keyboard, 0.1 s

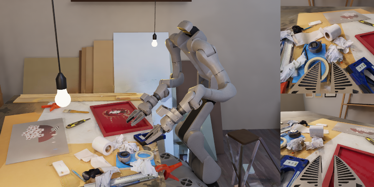R -64 777 1574, -68 48 -56, -66 -7 75, 38. L 43 755 1316, -72 70 -4, -6 0 100, 30. Camera 855, 0 34 94, 100 0 0

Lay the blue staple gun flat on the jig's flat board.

R> d26 r4 s5 k1 e1 L> z2
